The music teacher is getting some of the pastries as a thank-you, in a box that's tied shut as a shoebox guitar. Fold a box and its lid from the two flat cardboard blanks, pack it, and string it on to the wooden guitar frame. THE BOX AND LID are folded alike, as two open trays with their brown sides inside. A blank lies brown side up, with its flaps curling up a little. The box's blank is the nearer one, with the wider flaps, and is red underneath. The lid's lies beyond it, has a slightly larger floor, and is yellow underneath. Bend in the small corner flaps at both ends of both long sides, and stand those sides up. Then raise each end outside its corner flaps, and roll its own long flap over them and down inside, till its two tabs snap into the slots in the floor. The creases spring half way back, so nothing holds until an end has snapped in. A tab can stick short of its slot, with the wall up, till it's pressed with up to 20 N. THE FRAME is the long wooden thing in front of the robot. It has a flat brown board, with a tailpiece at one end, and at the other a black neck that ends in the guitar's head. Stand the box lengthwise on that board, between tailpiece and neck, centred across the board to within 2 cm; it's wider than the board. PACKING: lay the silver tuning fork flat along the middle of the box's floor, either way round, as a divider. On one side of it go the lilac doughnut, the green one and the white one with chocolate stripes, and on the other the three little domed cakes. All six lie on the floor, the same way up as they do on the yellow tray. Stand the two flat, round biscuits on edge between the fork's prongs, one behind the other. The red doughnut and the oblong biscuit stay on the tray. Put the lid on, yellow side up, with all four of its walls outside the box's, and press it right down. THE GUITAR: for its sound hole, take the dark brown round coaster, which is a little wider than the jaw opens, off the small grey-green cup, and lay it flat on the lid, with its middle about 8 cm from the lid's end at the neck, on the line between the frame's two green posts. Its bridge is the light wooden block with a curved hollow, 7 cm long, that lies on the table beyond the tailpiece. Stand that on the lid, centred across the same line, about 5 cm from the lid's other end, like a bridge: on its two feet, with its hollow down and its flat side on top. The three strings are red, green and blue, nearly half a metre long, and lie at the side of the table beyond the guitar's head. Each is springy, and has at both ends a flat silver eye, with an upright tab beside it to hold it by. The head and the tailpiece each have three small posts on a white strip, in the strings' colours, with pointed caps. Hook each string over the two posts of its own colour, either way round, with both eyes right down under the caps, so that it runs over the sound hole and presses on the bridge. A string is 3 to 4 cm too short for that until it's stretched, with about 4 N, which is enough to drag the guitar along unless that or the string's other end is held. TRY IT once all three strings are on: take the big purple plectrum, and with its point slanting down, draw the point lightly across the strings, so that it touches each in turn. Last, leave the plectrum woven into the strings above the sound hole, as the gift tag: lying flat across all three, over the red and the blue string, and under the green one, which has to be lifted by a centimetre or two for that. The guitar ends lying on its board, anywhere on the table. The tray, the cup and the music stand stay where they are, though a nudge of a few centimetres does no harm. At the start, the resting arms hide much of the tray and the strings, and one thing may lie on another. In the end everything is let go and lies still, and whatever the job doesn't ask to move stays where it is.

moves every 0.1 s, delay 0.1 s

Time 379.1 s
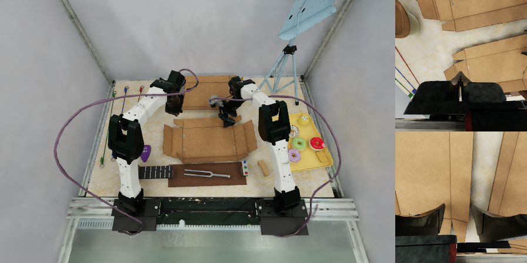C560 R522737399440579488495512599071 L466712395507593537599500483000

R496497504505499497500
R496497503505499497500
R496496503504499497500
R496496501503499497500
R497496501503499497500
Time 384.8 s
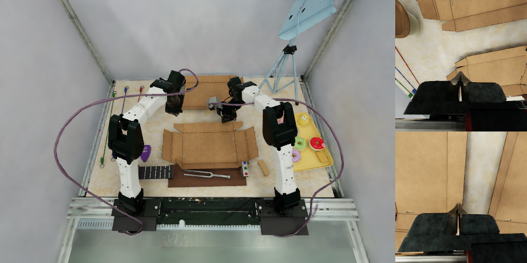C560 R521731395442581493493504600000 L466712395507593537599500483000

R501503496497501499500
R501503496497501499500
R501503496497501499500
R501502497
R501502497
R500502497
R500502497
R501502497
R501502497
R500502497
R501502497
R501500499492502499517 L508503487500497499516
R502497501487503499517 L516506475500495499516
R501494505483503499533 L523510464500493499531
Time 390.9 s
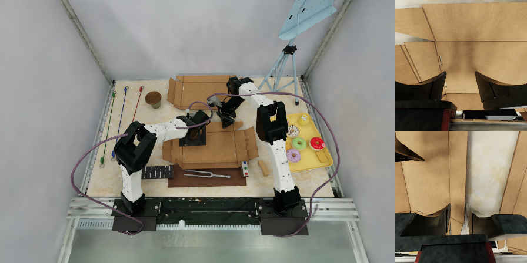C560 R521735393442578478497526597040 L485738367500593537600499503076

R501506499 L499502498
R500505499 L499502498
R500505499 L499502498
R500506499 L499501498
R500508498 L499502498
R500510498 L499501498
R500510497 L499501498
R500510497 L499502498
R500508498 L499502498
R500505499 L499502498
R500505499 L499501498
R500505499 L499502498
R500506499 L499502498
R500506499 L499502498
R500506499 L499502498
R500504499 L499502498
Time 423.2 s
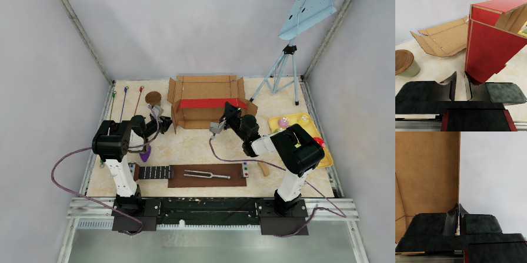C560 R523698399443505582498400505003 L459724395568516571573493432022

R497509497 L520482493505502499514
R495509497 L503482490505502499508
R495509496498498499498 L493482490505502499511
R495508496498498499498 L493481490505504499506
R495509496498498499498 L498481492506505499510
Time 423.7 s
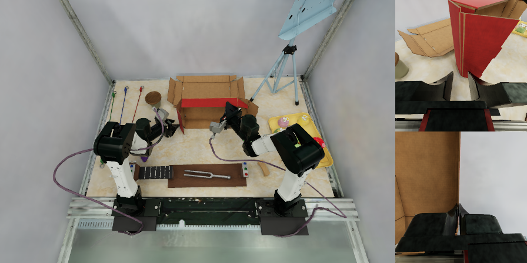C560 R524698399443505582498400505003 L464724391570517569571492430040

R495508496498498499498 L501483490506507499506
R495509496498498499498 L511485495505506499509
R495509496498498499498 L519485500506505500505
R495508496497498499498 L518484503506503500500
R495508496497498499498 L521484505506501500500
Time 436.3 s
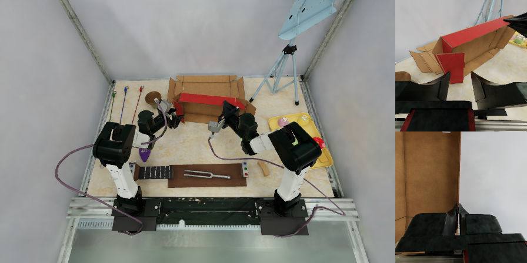C560 R521698401441505580498400504003 L469712398571508570571498429053

hold
hold
hold
hold
hold
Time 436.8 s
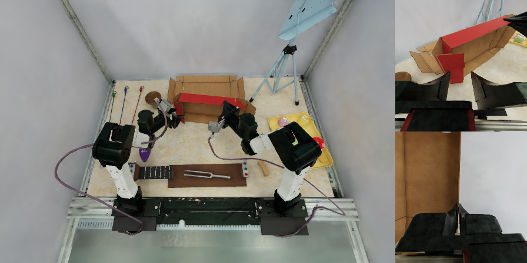C560 R521698401441505580498400504003 L469712398571509570571499429053

hold
hold
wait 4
R500502500 L499501499500504500500
R500503500 L499501498500507500500
R500505500 L498501497500511500500
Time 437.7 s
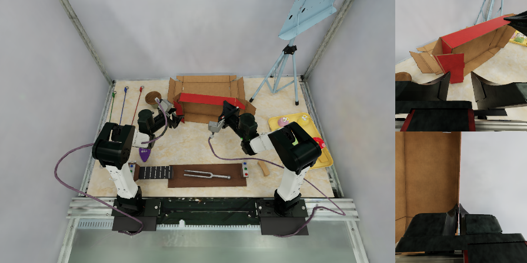C560 R521698401441505580498400504003 L469712398571510569570499428053

R500506500 L499501496500513500500
R500506500 L498502499500509500490
R500506500 L497506500499505500490
R500506500 L496509502498501500483
R500506500 L494512503497499500489
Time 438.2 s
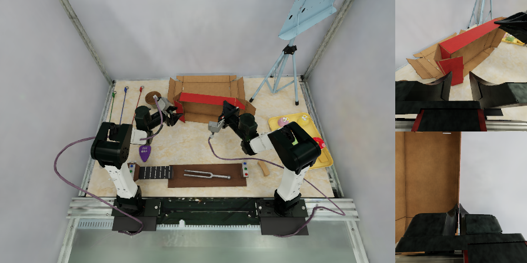C560 R521698401441504580498400504003 L470709398578507562562501422043

R501506500 L493513505497497500483
R501506500 L491514505497496500489
R501506501 L490515507496495500483
R501506503 L489516508496495500489
R501507505 L489516507496495500493
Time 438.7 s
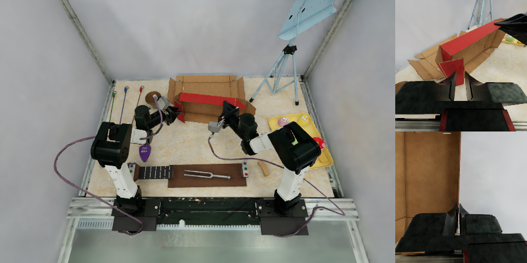C560 R521698401441504580498400504003 L469708399578507562562502422018

R502507506 L490516505496495500500
R502507507 L491516504496495500500
R503507508 L491516504496496500500
R503507508 L492516504496496500500
R503508507 L492516503496496500500
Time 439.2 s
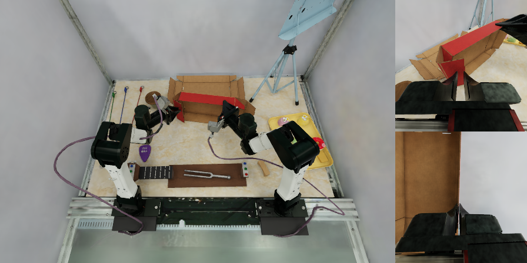C560 R520698402440503580498400503003 L469708400577506563563502423015

R504507506 L492516503496496500500
R505508506 L492516503496496500500
R505507505 L492516503496497500500
R505507505 L492516503496497500500
R505508505 L493515502496497500500
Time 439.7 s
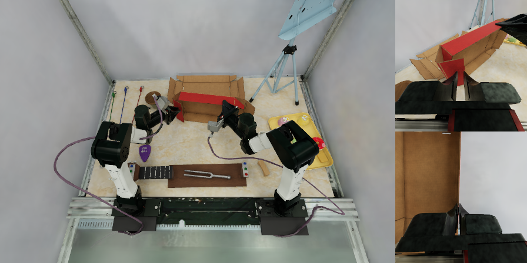C560 R520698402440503580498400502003 L468709400577507564564502423015

R505508505 L494512502496497500500
R505507505 L495510502497497500500
R505507505 L495510502497497500500
R505508505 L495511501497497500500
R505508505 L495510501497498500500
R505508505 L495510501497498500500
R505508505 L495510501497498500500
R505508505 L495510501497497500500
R505508505 L495510501497497500500
R505507505 L495511501497497500500
R505507505 L495510501497498500500
R505508505 L493511497497498500500
R505507505 L491512493497498500500
R505508505 L486513495497498500517
R505508505 L482515497497499500517
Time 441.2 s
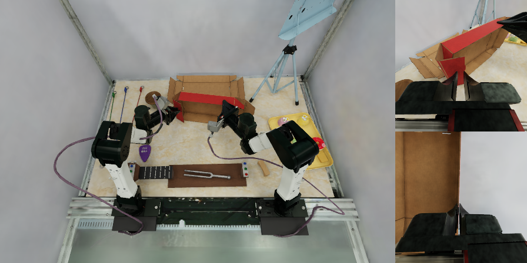C560 R520698402440503580498400502003 L468709401576507564564501423017

R505507505 L480516498497501500527
R505508505 L481517499497502500515
R505508505 L484519499496503500524
R505508506 L485516500497504500515
R505508506 L490512500498504500511
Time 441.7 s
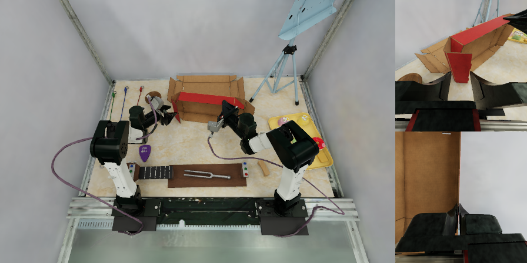C560 R520698402440503580498400502003 L461711402576507565565501424054

R506507506 L494510498498503500500
R506507506 L501512501497505501505
R506508505 L504515506497507501505
R506508505 L507517509497509501505
R506508506 L509523507495509500500
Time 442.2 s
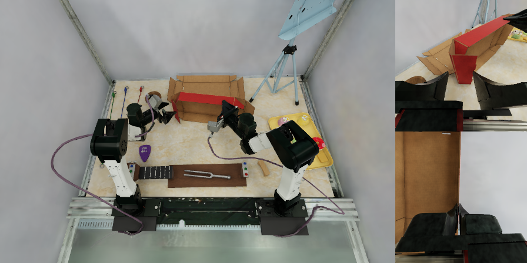C560 R520698402440503580498400502003 L460710405579505561561504421064

R506507506 L512525499493507500500
R506508506 L515523495493505500500
R506508506 L517521493494504500492
R507508506 L518520493494504500492
R507507506 L515519494494503500494
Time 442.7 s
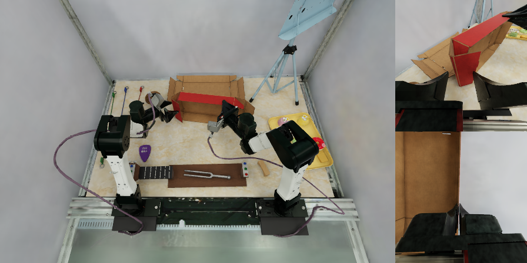C560 R520698402439503580498400502003 L463713407582506556556503417061

R506508505 L512518496495498500494
R506508505 L510517497495494500495
R507508505 L510517497496491500500
R507508506 L508518497495488499494
R507508505 L506519496495486499494
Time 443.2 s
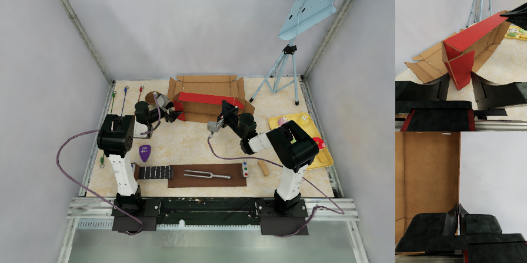C560 R520698402439503580498400502003 L468714407582506557557504418053

R507507505 L506520496494485499495
R507507506 L505520495493488499500
R507508506 L503519494492492499500
R507507506 L501518492492496499500
R506507505 L501518492492498499500
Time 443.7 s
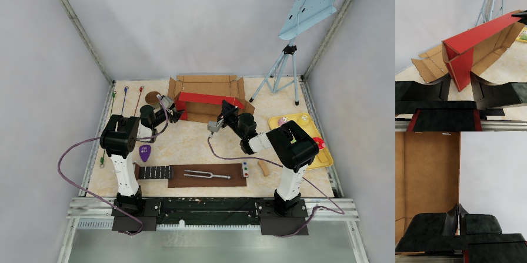C560 R520698402439503579498400502003 L470715408574505567567505426049

R507508505 L501518491493498499500
R507508506 L501518491493498499500
R507508506 L501518491493498499500
R507508505 L501518491493499499500
R507508505 L501518491493499499500
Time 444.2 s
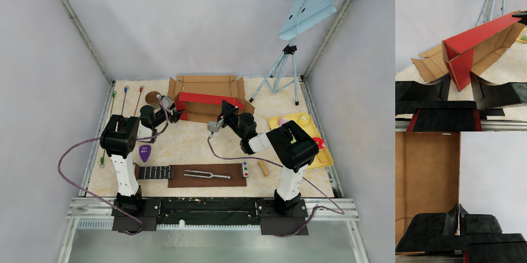C560 R520698402439503579498400502003 L470715408573505568568505427048

R507508506 L501517492493499499500
R507507506 L501517492493499500500
R507507506 L501517492493500500500
R506508505 L501517492493500500500
R507507506 L501517492493500500500
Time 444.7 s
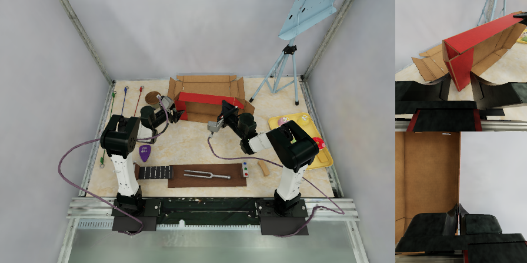C560 R520698402439503579498400502003 L470715408572504569569504427048

R507508505 L501517492493500500500
R507508505 L501517492493500500500
R507507506 L501517492493500500500
R507507506 L501517492493500500500
R507508505 L501517492493500500500
R507508505 L501516493493500500500
R507508506 L501513494494501500500
R507508506 L502510495496502500500
R507508505 L502510496496502500500
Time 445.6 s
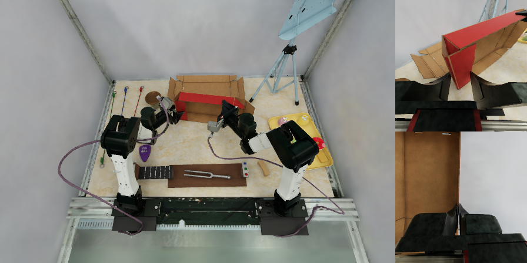C560 R520698402439503579498400502003 L469716407571506570570503428048

R507508505 L502510496496502500500
R507508506 L502510495496502500500
R507507506 L502510495496502500500
R506508505 L502510495496502500500
R507508506 L502510496496502500500
R507507505 L502510496496502500500
R507508505 L502510496496502500500
R507508506 L502510496496502500500
R507507506 L505511495495500500500
R507508505 L507511495495498500500
R507508505 L509508495496497500500
R507507506 L510505496498496499500
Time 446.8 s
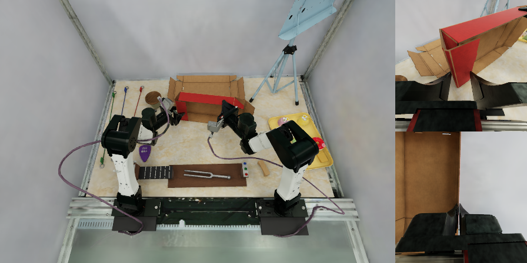C560 R520698402439503579498400502003 L470719406570508571571500429048

R507508506 L508503497498497499500
R507508506 L505501498
R507508506 L504499503500494499500
R507508505 L504498507501489499500
R507508506 L503497510501484499500
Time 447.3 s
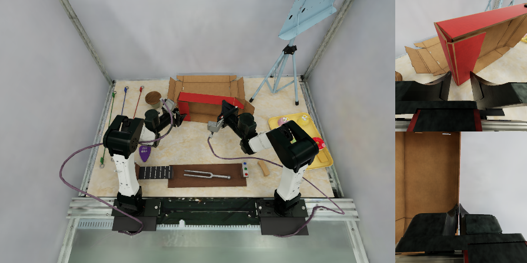C560 R520698402439503579498400502003 L472721406567511574574498433048

R507508506 L502495513502481499500
R507507506 L499492515502479499500
R507508505 L498491516503479499500
R507508506 L497490517503478499493
R507508505 L496489517504478499493
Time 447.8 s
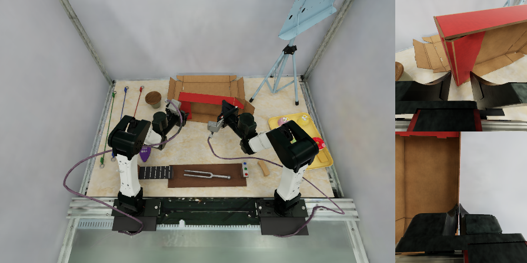C560 R520698402439503579498400502003 L473723408550513585586498450047

R507508505 L496488519504477498490
R507508506 L497488520504478498494
R507508505 L496487521504481498485
R507508505 L496485521504484498488
R507508505 L496484521504486498491
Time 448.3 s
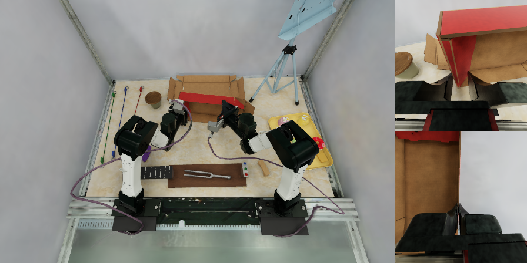C560 R520698402439503579498400502003 L472724411528514595596500471032

R507507505 L499483520505488498500
R507508505 L499481517505491497500
R506507505 L499480514506493497500
R506507505 L499479512506496497500
R506507505 L499479512506496498500
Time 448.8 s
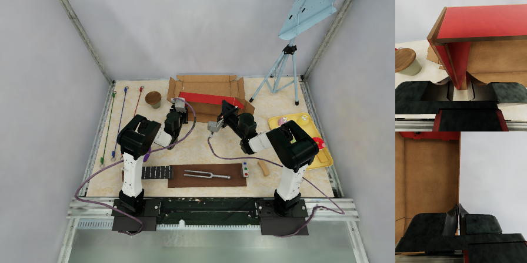C560 R520698402439503579498400502003 L472726413519516597598500481027

R506507505 L499479512507497498500
R506507505 L499479512507497498500
R506507505 L499479512507497498500
R507507505 L499479512507497498500
R506507505 L500479512507497498500
R506507505 L500479512507497498500
R506507505 L500479512507498498500
R506507505 L499479512507498498500
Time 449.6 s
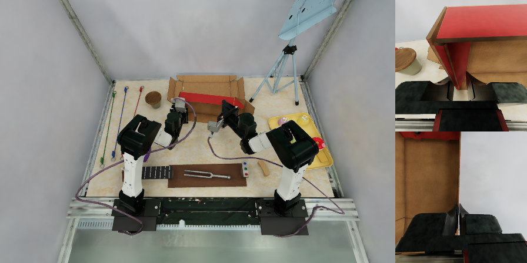C560 R520698402439503579498400502003 L472726413518516597598500482027

R506507505 L499479512507498498500
R506507505 L499479511506498498500
R506507505 L499479512507498498500
R506507505 L499479511506498498500
R506507505 L500479511507498498500
R506507505 L500479510507498498500
R506507505 L499479510507498498500
R506507505 L500500500500500500500
R506507505
R506507505
R506507505
R506507505 L500499501
R506507505 L500497502
R506507505 L500497502
R506507505 L500497502
R506507505 L500497502
R506507505 L500497502
R506507505 L500497502
R506507505 L500497502
R506507505 L500497502
R506507505 L500497502
R506507505 L500496502
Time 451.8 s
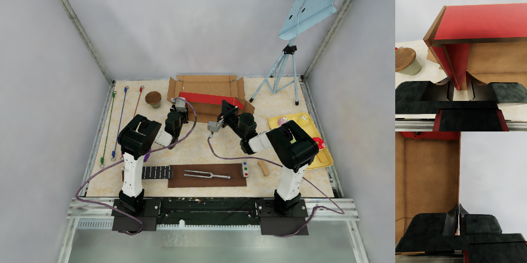C560 R520698402439503579498400502003 L472726414518517597598500482027

R506507505 L501496501
R507507505 L501496501
R506507505 L501496501
R506507505 L500496501
R506507505 L500496501
R506507505 L500496501
R506507505 L501496501
R507507505 L501496501
R506507505 L501496501
R506508505 L500496501
R506507505 L500496501
R506507505 L500494502502500499500
R507507505 L499491504503499499500
R506507505 L498489505504499499495
R506507505 L497487507505499499500
R506507505 L497485508506499498494
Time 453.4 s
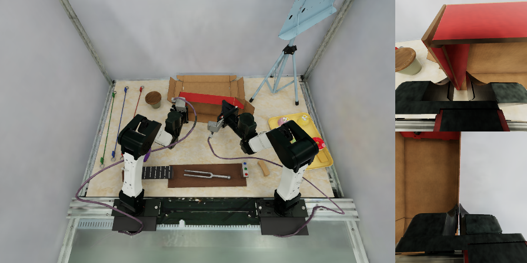C560 R520698402439503579498400502003 L472726414517517597598500482026

R506507505 L497483509508499498500
R506507505 L498483508508499498500
R507507505 L499483508507499498500
R507507505 L499483508507499498500
R506507505 L499483508507499498500
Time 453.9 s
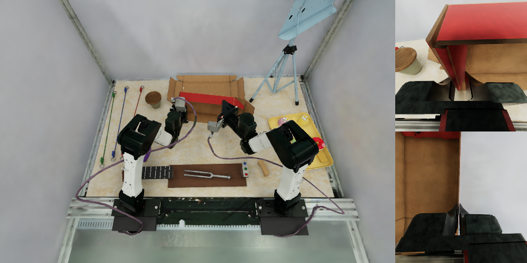C560 R520698402439503579498400502003 L471726414517517597599500483022

R506507505 L498483508507499498500
R507507505 L499483508508499498500
R506507505 L499483507507499498500
R507507505 L499483507507499498500
R506507505 L499483507507499498500
R506507505 L499483507507499498500
R506507505 L499483507507499498500
R506507505 L499483507507499498500
R506507505 L499483507507499498500
R507507505 L499483507507499498500
R506507505 L499485505507499498500
R506507505 L498488503505499498500
R507507504 L498495501503499499500
R507507505
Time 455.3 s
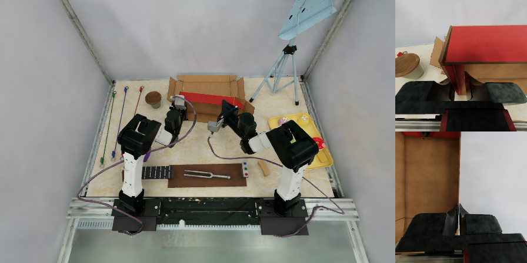C560 R520698402439503579498400502003 L472722416517511598599500483021

R507507505
R507507504 L498500499
R507507505 L498500499
R507507505 L498501499
R507507505 L498501499
R507507504 L498500499
R507507505 L498501499
R507507505 L498501499
R507507505 L498501499
R507507504 L498501499500500500489
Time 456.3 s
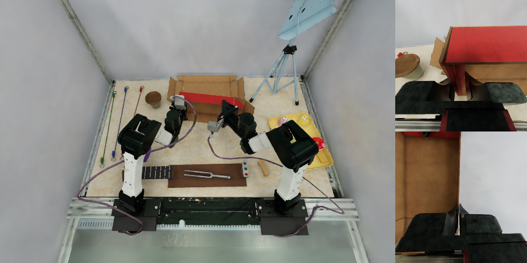C560 R520698402439503579498400502003 L472722416517510598599500483021

R507507505 L498501499500500500489
R507507505 L499501499500500500492
R507508505 L501501498
R507508505 L501501498
R507507505 L501501498
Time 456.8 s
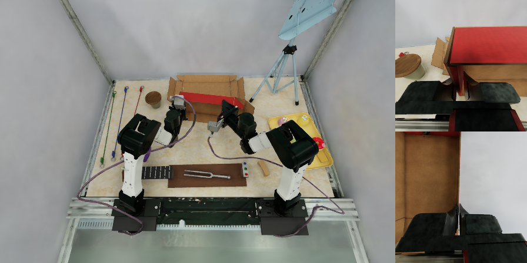C560 R520698402439503579498400502003 L471722417516510598599500484014

R507507504 L501501498499500499487
R507507505 L501501498
R507507505 L503501497500501499491
R507507505 L504501497499502500493
R507507504 L504501497500502500493
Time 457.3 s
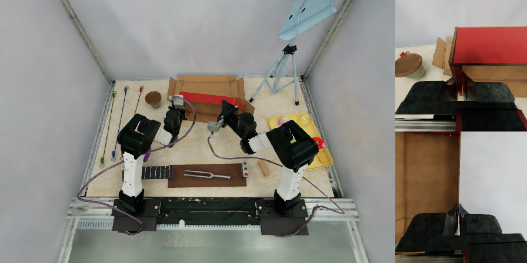C560 R520698402439503579498400502003 L470722417515510598599500485008

R507507505 L504501497500502500493
R506502504 L504501497
R504499503 L504501497
R504496502 L504501497
R504496502 L504501497
R503493502 L504501497
R503491502 L503501497
R502488501 L502501498
